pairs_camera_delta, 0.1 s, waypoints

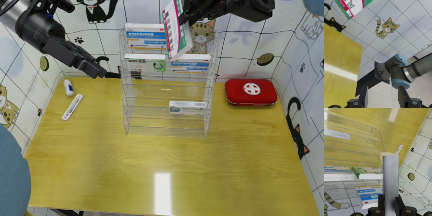R 56 -199 485, -53 25 81, -84 -1 -54, 17. L -143 -79 476, 81 59 6, -5 17 -98, 45. Camera 747, -2 -62 -79

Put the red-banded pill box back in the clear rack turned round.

R: position x=-12 y=+41 z=-37 rotation rx=-6.3 ry=-6.3 rz=+26.9 grip=+1 | L: position x=+39 y=-19 z=-1 rotation rx=-26.9 ry=+7.7 rz=-5.9 grip=-1
